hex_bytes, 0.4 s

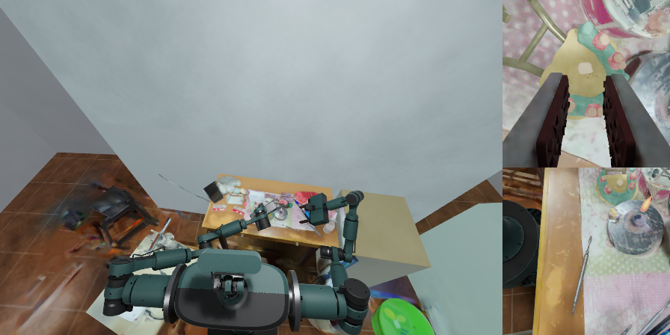R 274 982 469, -63 77 10, 16 1 99, 81. L 91 1101 537, 20 90 39, 85 -36 40, 15. Camera 1177, 0 78 63, 100 0 0

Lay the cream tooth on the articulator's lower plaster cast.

8008008008008008001518188276F77FD805808D62
